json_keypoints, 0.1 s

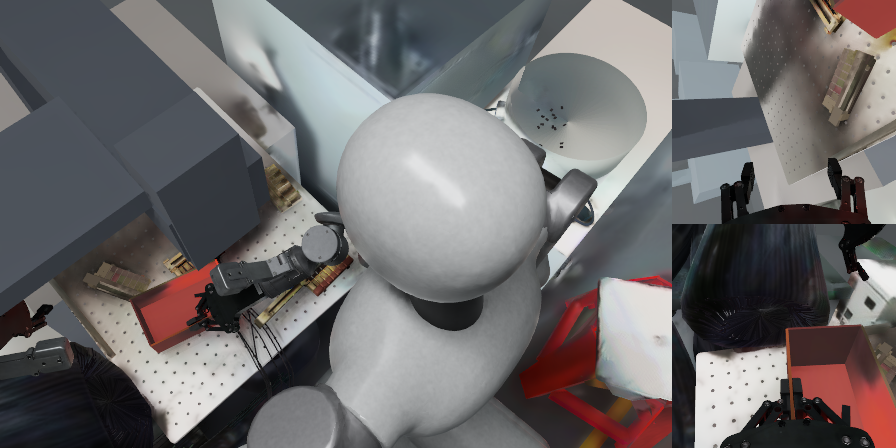R 315 179 116, 39 85 -36, 92 -35 18, 3. L 533 318 165, 40 -76 -52, -43 35 -83, 70. Camera -60 256 1085, 29 -34 -89, -76 -65 0
{"right": {"points": [268.6, 77.1, 158.6, 304.7, 183.0, 113.7, 325.8, 175.1, 117.7]}, "left": {"points": [484.9, 408.2, 227.2, 513.2, 333.1, 127.2, 551.9, 301.9, 202.0]}}

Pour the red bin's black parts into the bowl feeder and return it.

{"right": {"points": [255.1, 110.3, 168.4, 271.2, 219.3, 119.8, 290.6, 214.8, 120.3]}, "left": {"points": [485.0, 408.1, 227.6, 513.1, 333.2, 127.4, 552.1, 301.8, 202.4]}}
